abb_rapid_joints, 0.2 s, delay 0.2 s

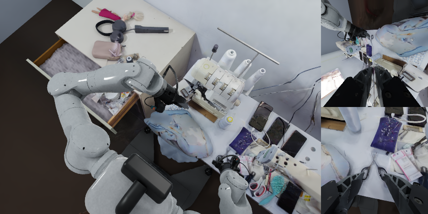R joints -117 -27 87 -134 89 45 -45, 318 -250 39, 47 8 -88, 16 -99 0, 50. L joints 44 -25 -52 -128 11 -30 -61, 357 54 268, 25 -68 -69, 2 72 -69, 4. Camera 94 -16 1044, 24 19 -95, 62 -78 0
T_ROB_R: MoveAbsJ [-117.1,-27.0,86.6,-133.9,88.7,45.1,-44.8], vmax, fine, tool0;
T_ROB_R: g_MoveTo 49.6;
T_ROB_L: MoveAbsJ [44.2,-25.3,-52.3,-127.9,10.5,-29.7,-60.8], vmax, fine, tool0;
T_ROB_L: g_MoveTo 4.0;

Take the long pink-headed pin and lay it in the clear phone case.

T_ROB_R: g_MoveTo 50.4;
T_ROB_L: MoveAbsJ [49.0,-10.0,-59.0,-128.6,-0.3,-29.1,-51.8], vmax, fine, tool0;
T_ROB_L: g_MoveTo 0.0;
